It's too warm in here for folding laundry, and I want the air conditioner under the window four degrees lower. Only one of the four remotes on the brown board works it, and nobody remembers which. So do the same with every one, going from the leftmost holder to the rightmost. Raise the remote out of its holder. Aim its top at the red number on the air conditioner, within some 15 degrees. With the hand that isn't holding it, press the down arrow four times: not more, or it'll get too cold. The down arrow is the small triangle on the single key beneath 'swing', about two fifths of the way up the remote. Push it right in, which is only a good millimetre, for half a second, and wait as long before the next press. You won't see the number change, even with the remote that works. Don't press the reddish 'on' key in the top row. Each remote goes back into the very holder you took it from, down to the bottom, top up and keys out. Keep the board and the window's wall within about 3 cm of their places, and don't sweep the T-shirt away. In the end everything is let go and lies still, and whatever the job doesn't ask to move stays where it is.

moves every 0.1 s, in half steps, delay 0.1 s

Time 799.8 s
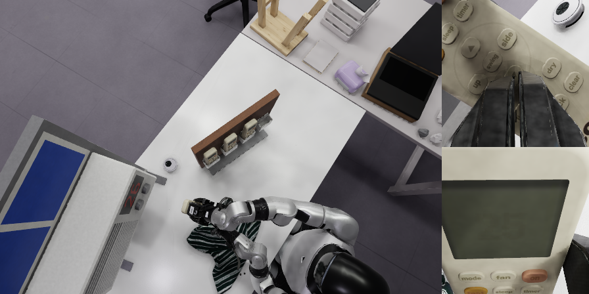C577 R471725248436575519527498596047e541691246 L481732245426525563559569542000e532742184

hold
hold
hold
L506484501505502503500
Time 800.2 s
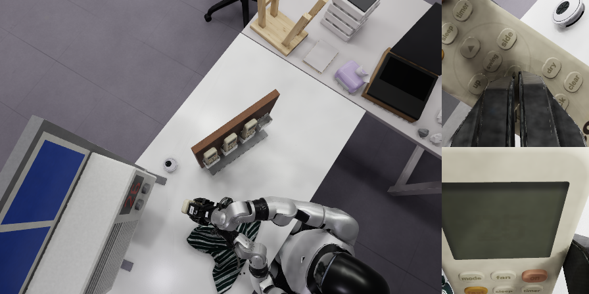C577 R471724248436575519527498596047e541691246 L481732245426526563559569542000e532742184

L511468502511504504500
L511470502509504504500
L509478502507502505500
L504488501
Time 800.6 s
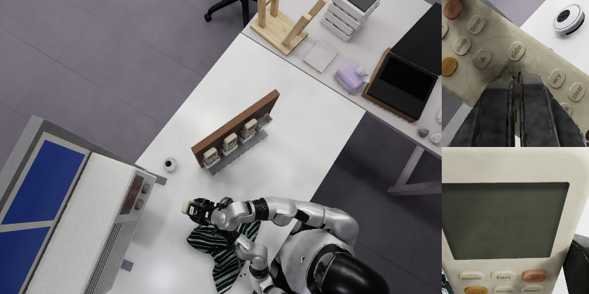C577 R471725247436575519526498596047e541691246 L482730245427524564560567543000e532742184

L502488502
L502490502
L502490502
L502490502
